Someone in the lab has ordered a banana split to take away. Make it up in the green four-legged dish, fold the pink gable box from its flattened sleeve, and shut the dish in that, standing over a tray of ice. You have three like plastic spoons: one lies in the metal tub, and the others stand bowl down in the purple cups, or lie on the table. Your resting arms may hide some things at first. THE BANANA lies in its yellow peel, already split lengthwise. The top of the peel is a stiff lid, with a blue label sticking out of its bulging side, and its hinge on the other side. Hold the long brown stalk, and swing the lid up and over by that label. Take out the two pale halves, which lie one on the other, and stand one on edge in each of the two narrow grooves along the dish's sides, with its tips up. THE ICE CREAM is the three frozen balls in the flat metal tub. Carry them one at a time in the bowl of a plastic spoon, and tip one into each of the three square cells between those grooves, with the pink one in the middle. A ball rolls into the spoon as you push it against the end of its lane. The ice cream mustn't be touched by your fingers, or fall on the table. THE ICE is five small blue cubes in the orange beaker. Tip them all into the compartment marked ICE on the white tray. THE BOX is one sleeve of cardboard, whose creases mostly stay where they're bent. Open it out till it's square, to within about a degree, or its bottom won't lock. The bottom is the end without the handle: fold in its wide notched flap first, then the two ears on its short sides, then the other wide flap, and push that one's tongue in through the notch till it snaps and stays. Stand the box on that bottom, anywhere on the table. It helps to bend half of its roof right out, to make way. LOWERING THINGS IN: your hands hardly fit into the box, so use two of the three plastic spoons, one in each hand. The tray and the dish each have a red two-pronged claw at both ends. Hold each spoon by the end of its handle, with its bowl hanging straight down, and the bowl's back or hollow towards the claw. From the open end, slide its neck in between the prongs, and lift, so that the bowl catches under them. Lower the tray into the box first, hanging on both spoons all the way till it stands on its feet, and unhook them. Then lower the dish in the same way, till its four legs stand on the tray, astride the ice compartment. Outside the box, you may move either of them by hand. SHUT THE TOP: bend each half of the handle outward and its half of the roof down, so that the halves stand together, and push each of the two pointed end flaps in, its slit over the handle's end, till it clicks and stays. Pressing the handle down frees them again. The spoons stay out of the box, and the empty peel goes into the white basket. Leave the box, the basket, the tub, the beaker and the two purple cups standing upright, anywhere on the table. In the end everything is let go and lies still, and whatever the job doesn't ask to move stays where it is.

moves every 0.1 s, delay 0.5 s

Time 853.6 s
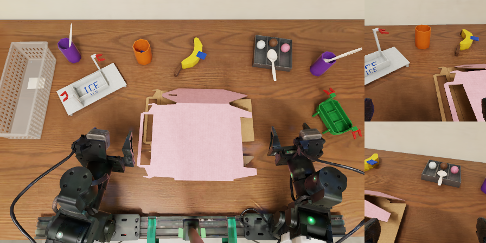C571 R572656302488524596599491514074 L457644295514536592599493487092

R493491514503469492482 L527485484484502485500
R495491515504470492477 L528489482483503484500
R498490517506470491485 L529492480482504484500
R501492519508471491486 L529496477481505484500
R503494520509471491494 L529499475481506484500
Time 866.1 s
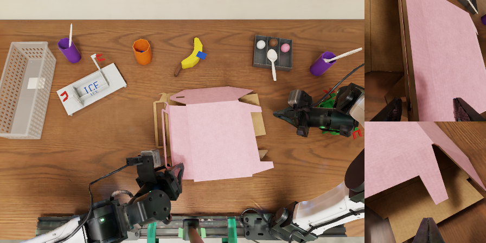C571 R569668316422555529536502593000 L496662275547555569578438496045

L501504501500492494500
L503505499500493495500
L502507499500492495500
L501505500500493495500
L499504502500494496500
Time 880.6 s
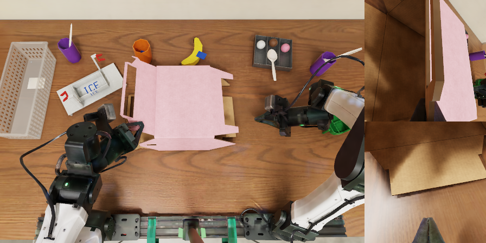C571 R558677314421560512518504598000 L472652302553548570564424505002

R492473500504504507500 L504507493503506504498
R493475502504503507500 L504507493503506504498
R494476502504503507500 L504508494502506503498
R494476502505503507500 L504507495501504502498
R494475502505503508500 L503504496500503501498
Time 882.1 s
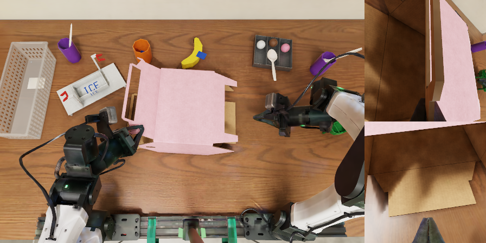C571 R554668312418556515519502598000 L472653301556548568567426496002

R488490485500493495514
R476478471500486491507
R471475465501483489500
R472479469503483488500
R477486472501484489500
R473498477500487490505
R469506485500490491505
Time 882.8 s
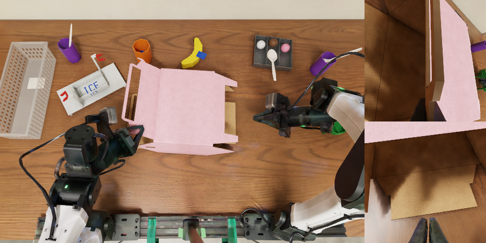C571 R552666310418556513518504598006 L472653300556548568567426496002

R472512491499495494506
R479515494496499496500
R491522497495502498500
R497527497495502499500
R497531497495501500500
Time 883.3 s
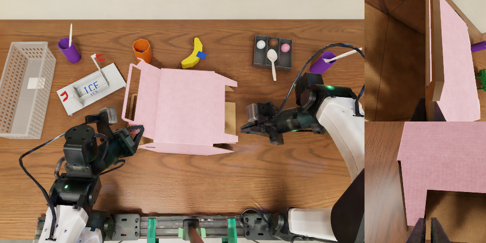C571 R539656298423564498496499600008 L472653300556548568567426496002

R494533497495500502500
R488533497494499503500
R484531495494499503500
R478527495494499503500
R476523494493500502500
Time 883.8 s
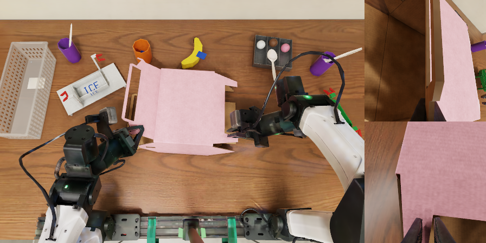C571 R532662297425566497494497600012 L472653300556548568567426496002

R473519494492500502500
R472515494491501503500
R480512494491501502500
R489509493491501501500
R508502493493504501500
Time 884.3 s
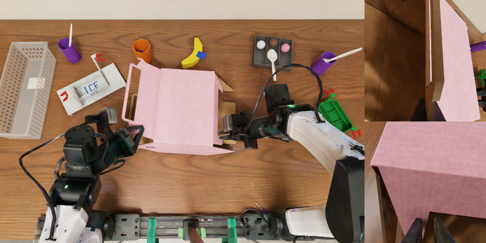C571 R527672299422562498494495600012 L472653300556548568567426496002

R523496494495507502500
R527493495497507503500
R531490505501508503495
R531492508502507503495
R530493511503507503500
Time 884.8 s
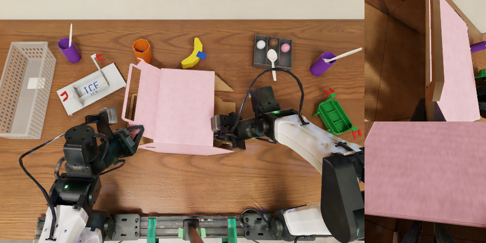C571 R520674298420560497495498600012 L472653300556548568567426496002

R518494510505503502500
R513495512506502502496
R513495513505501501500
R514496514504502501500
R512497515504502501500
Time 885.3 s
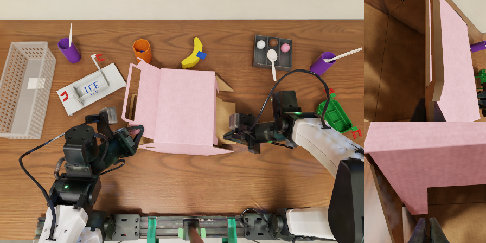C571 R532672298419558505510506599004 L472653300556548568567426496002

R510499513
R509500512501501501500
R508500512
R508500512502501501500
R508500512
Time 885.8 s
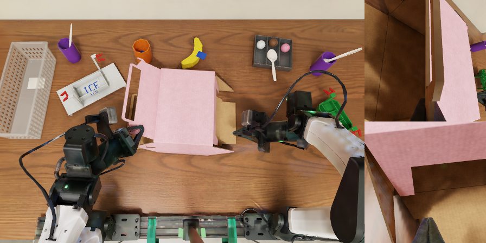C571 R539671301418556512517503599000 L472653300556548568567426496002

R507500510
R504500509
R502501507
R502501506
R502501506
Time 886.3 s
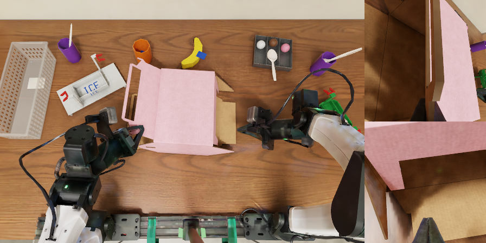C571 R542671303418556514519503598000 L472653300556548568567426496002

R502501506
R501501505
R501500503
hold
hold
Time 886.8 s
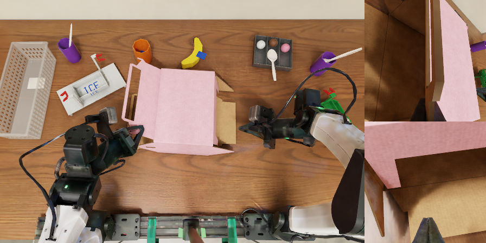C571 R543670304418555515520502598000 L472653300556548568567426497002

hold
hold
R501501515
R502502530500501500500
R503502540
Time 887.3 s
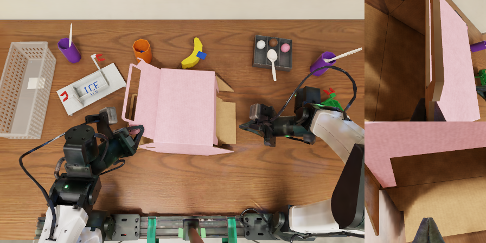C571 R543671306418555515519501598000 L472653300556548568567426497002

R500502527
R500502529498502500500
R500502533
R500502541498502501500
R498503528
R497503527
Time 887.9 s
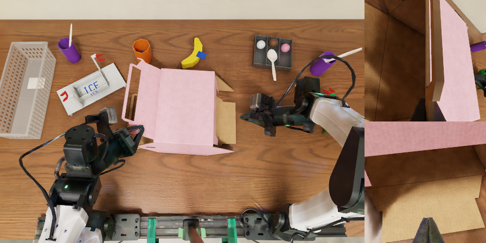C571 R545671316418555516519500598000 L472653300556548568567426497002

R497502531
R498502539
R497503527
R494505527498501501500
R492506531497501501500
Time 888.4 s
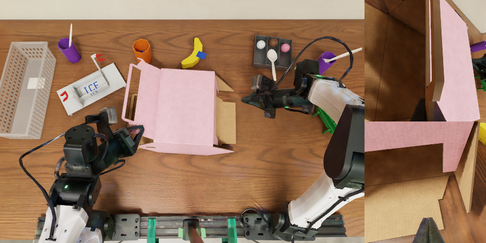C571 R547672329418555518521500598000 L472653300556548568567426497002

R490508538497501501500
R491507525497501501500
R480513511496501501500
R469519504496501501500
R472518499495501501500
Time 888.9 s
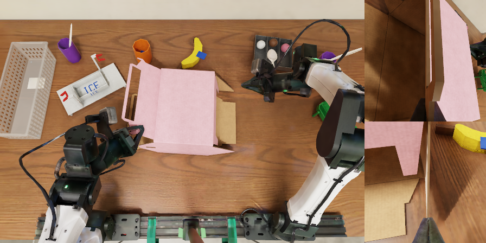C571 R548673346418554519522498598000 L472653300556548568567426497002

R475523489490501501500
R480524488491502500500
R487521482492502500500
R492518473492502499500
R494511469494501499500
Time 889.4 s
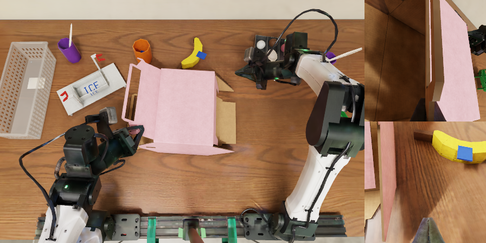C571 R541675355418553521521494598000 L472653300556548568567426497002

R494501471497501499500
R490491475
R487489476
R482492476
R479495476
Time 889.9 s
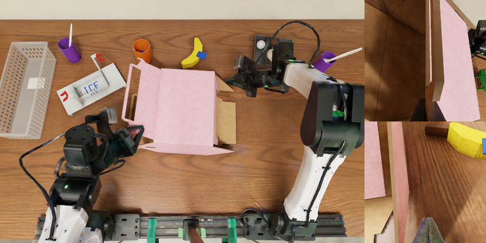C571 R537683349417553518522502597000 L472653300556548568567426497002

R478496479498501498500
R476496479497500499500
R478496482497500499500
R485496487497501499500
R487496489497501499500
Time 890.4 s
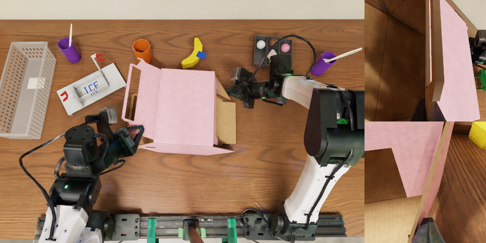C571 R535683341417553519523500597000 L472653300556548568567426497002

R486496490
R484496490
R484496490
R485496491
R487496491
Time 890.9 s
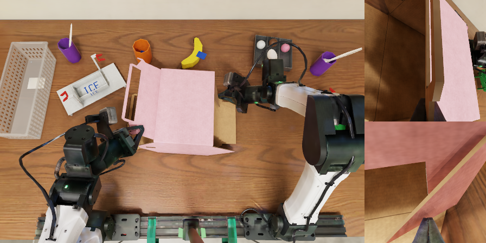C571 R529683337418554519523501597000 L472653300556548568567426497002

R489496491
R492496491
R493495492
R494495493
R493494493
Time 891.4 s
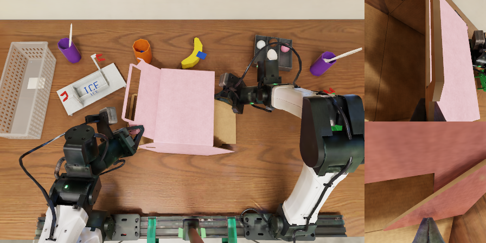C571 R525683336418554519523501597000 L472653300556548568567426497002

R493494493
R495495495
R498496498
R500498499
hold
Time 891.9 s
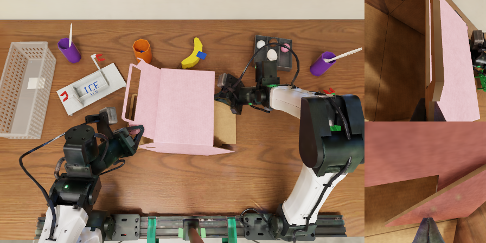C571 R525683336418554518523502597000 L472653300556548568567426497002

R513493498
R527488495
R537483495
R532485502506499501500
R530484500508498501500
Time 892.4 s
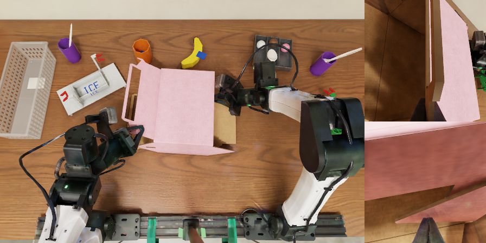C571 R523682334418555518523503597000 L472653300556548568567426497002

R532482494507498501500
R537479492508498501500
R529483484509498501500
R516489474510497500500
R507495462507497500500
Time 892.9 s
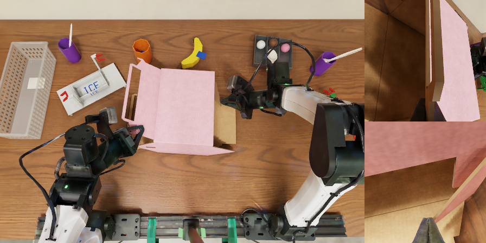C571 R532679330419556516525508597000 L472653300556548568567426497002

R505499471503498501500
R506501472
R505502467
R505502459
R504500472
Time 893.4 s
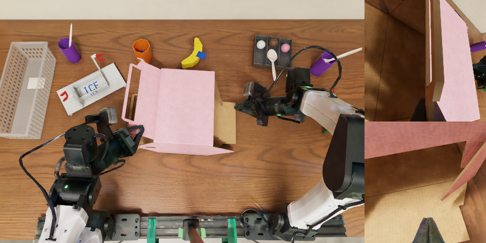C571 R541674321418555517524505597000 L472653300556548568567426497002

R504501472
R504502467
R504502459
R503501472
R501503473
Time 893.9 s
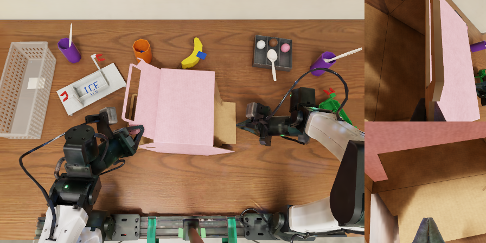C571 R542673306418555517522503597000 L472653300556548568567426497002

R498505468
R496506459
R486512473
R476519488
R474519496495502502500
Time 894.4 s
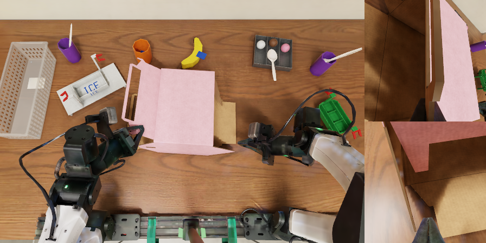C571 R542673292418555518522502597000 L472653300556548568567426497002

R478518494488505502500
R492514504487506501500
R503512512487506500500
R506511520490504499500
R505505529496503499500
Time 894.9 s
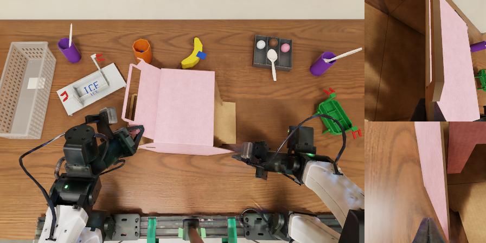C571 R535678283417552520518490598000 L472653300556548568567426497002

R503503531
R500504531
R496504530
R493504529
R489505526498502498500
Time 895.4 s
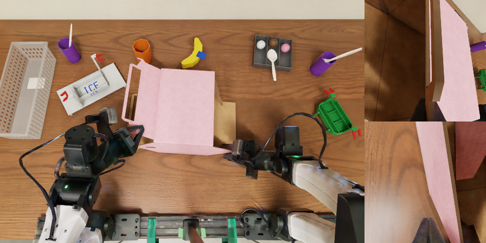C571 R532681286417553517521501598000 L472653300556548568567426497002

R487505524497502498500
R484506521496503498500
R483506519496503498500
R489506515496504499500
R496506512497504499500
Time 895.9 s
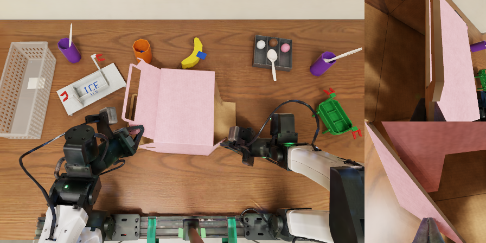C571 R529681296417552518521499598000 L472653300556548568567426497002

R515502509497503498500
R531499506497501498500
R535494508
R535484517509497500500
R535479520511495500500
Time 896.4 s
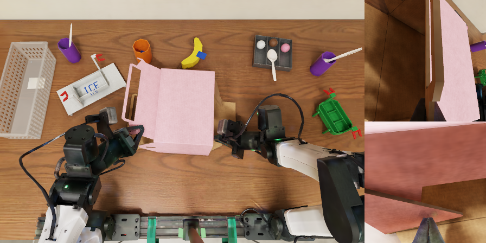C571 R522681300417553518521500598000 L472653300556548568567426497002

R533480521512495500500
R532480526513495500500 L509490500501500506498
R533482527510495500500 L518480499501500512498
R531486526508495500500 L519474500502500514498
R531486528508495500500 L521470502504499515498
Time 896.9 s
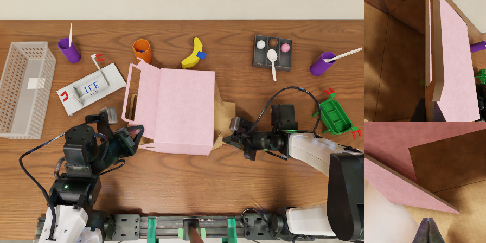C571 R533681298419557514525512596000 L472653300556548568567426497002

R530487526507496500500 L521469505506498515498
R529488526507497500500 L521467507507498514498
R522493520507497500500 L513470509509497509498
R514499513505498500500 L511469510510497507498
R509503507503498500500 L511471508509498506498
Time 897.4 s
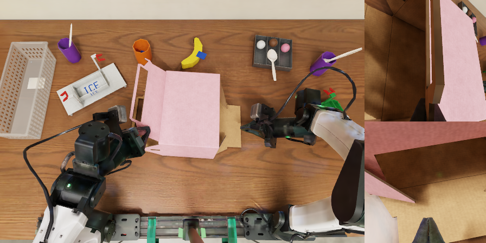C571 R546672306418556514522508597000 L477650299550557565576435498002

R507504505 L513469508509499505498
R507505506 L512469508509499504498
R507505506 L511470507509499502498
R507505505 L510471507509500501498
R505503503 L510471507509500501498
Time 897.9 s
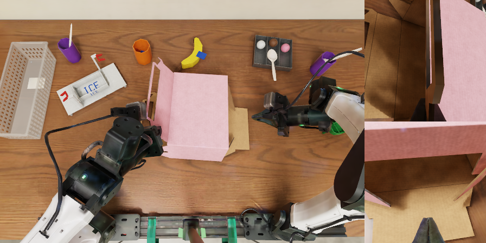C571 R552667312418556515519502598000 L485647298538568563588452499002

R503501502 L511470507509500500498
R501500502 L512470507508500500498
L509471507508500498498
L507473507508500497498
L505474507508500496498
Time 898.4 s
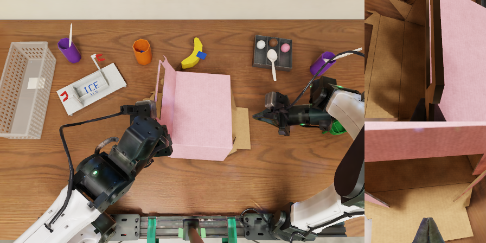C571 R554668313418555515519502598000 L488645298531571563592460499002

L505474507508501496498
L506474507508501496498
L506475507508501496498
L504478506507501497498
L503485504506501497498
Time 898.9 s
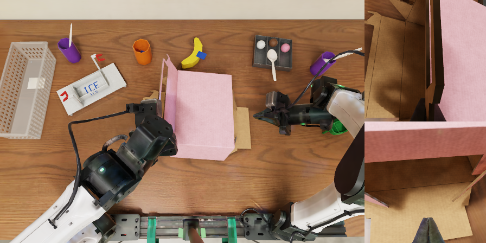C571 R554668313418555515518501598000 L490644298529572563593463499002

L502489502505501498498
L501493500503501499498
L501497499
hold
L488507501500500493498
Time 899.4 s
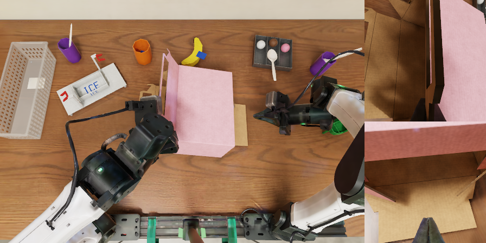C571 R554668313418555515518501598000 L491640299530568567592461498002

L476515501499500486498
L472524498497501487498
L475539493493504487498
L482542492492506486498
L483542490492507485498
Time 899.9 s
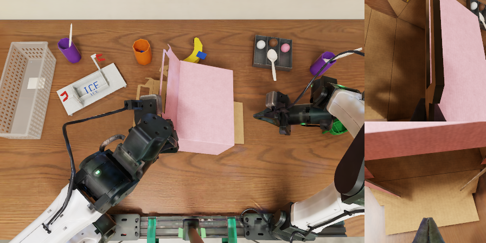C571 R554668313418555515518501598000 L492637300533564569591458495002

L494532489492508489498
L498529489493508490498
L499527490494508490498
L495530490494506491498
L497528489493506492498
